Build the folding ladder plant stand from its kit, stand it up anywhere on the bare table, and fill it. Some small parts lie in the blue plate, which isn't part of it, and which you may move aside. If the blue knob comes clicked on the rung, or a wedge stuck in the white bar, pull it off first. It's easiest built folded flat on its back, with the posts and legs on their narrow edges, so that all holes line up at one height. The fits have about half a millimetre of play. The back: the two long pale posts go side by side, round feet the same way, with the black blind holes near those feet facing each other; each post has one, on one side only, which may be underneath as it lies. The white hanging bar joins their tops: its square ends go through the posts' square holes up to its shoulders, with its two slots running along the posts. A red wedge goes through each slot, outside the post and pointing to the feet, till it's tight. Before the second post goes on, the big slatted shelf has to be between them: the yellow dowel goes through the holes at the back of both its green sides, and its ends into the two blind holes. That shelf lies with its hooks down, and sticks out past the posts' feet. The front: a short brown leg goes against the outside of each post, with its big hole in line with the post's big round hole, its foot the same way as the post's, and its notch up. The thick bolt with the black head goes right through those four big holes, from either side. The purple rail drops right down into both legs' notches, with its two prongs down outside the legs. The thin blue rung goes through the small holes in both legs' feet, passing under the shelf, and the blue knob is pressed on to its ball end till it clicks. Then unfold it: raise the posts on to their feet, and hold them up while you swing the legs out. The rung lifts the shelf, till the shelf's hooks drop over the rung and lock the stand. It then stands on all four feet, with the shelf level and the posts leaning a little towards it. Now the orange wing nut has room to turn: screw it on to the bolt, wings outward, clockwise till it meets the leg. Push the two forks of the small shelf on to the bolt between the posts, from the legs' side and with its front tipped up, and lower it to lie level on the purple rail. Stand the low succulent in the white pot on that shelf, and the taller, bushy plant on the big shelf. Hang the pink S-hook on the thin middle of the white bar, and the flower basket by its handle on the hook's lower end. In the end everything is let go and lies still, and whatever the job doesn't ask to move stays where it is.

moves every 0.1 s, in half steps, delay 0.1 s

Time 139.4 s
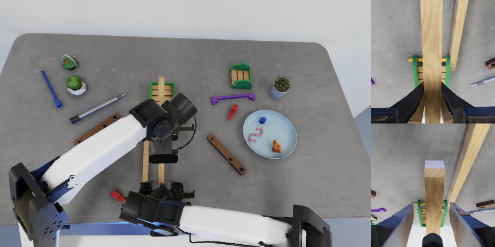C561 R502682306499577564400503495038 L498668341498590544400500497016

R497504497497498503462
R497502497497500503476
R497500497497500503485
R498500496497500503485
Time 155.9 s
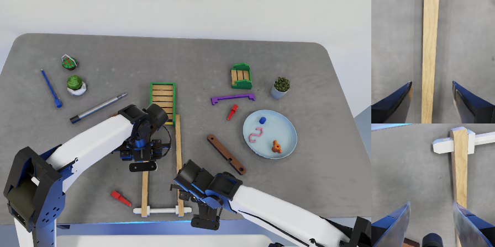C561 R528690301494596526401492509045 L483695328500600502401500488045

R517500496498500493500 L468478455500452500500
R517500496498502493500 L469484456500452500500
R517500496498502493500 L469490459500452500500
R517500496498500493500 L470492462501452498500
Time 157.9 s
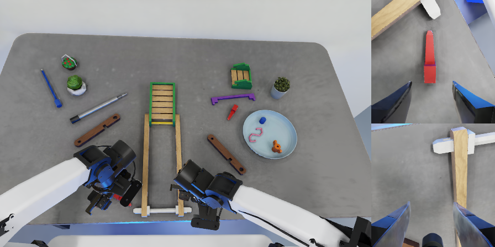C561 R528690301494596526401492509045 L464695300498600499448498415045

R518500494498500493500 L502492504
R517500496498500493500 L501492506
R517500496498502493500 L501492506
R517500496498502493500 L501492506
R517500496498500493500 L501492506
R517500496498500493500 L501492506
R517500496498500493500 L501492506
R517500496498500493500 L501494506
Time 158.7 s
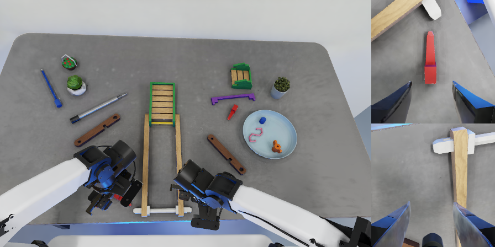C561 R528690301494596526401492509045 L464695300499600500448499415045

R517500496498500493500 L500496503
R515500497
R513500497
R513498497
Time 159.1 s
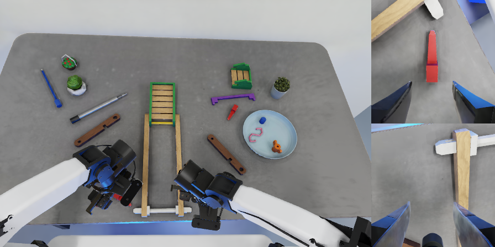C561 R529690301495597525401493509045 L464694301499600500448500414045

R513500497
R513500497
R511498499
R511498499
R511498499
R511498499
R511498499
R511498499
R511498499
R508500499
R506500499
hold
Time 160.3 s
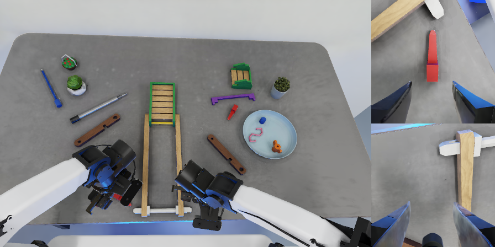C561 R530690300497597524401494509045 L464694301499600501448500414045

hold
L500516500
L499532502500502500500
L499544502
L500544503500504500500
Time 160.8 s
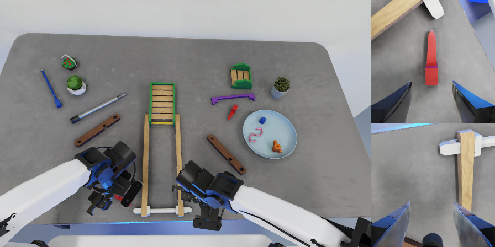C561 R530690300497597525401494509045 L464698300499600500448499414045

L502538504
L500534503
L500526503
L500524503
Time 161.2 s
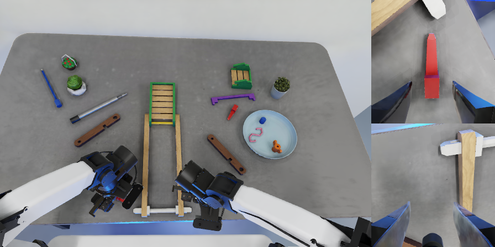C561 R530690300497597525401495509045 L464704301498600500447499415045

L500516503501500498490
L499508502501500498490
L500504500500500500494
hold
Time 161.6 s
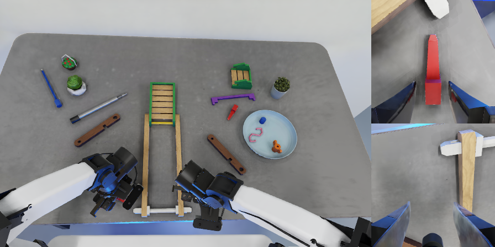C561 R530690300497597525401495509045 L464706301499600501447500415036

hold
hold
L500502500500502500464
L500500500500502500464
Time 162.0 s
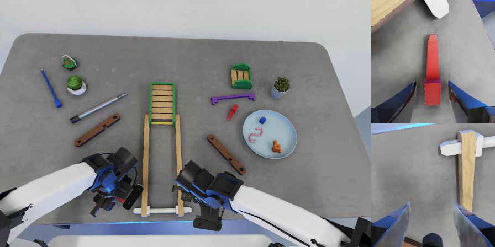C561 R530690300497597525401495509045 L464707301499600500447499415029

L500500500500502500478
L500500500500500500485
L500500500500500500485
L500500500500500500485
L498484499
L498468499
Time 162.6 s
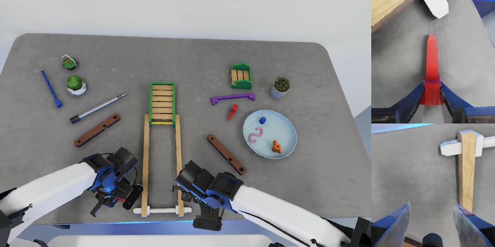C561 R530690300497597525401495509045 L464706301499600500447499415016

L498454499
L498452496
L497470495
L497490495
